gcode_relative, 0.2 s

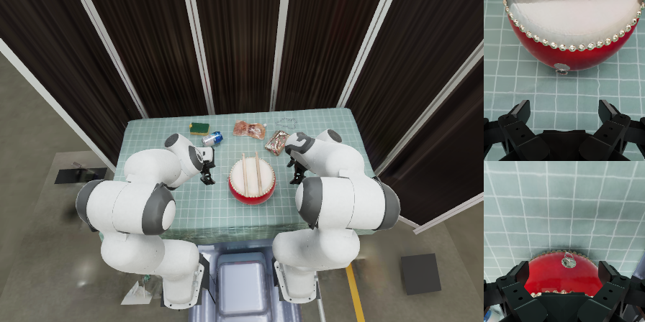R 388 -265 136, 0 38 -93, -100 -2 0, 85. L 408 108 135, 1 -37 -93, -100 -1 -1, 85. Camera -151 -34 1202, 51 0 -86, -4 -100 -2

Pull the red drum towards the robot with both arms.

T1 G91 G1 X-1.2 Y-5.3 Z19.4
T2 G91 G1 X0.3 Y5.2 Z19.5
